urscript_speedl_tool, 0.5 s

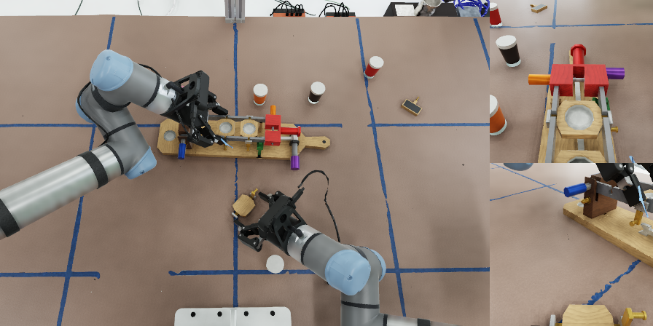R 21 793 177, -60 60 53, 66 0 75, 87. L -43 731 373, 68 73 -2, -3 0 -100, 75. Camera 813, 1 94 35, 100 -2 0

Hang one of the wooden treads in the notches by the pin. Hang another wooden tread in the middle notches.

speedl(in_tool([0.000, -0.001, 0.002, 0.00, 0.00, 0.00]), a=5) # right
rq_move(0) # right
speedl(in_tool([0.000, 0.000, 0.000, 0.00, 0.00, 0.00]), a=5) # left
rq_move(155) # left
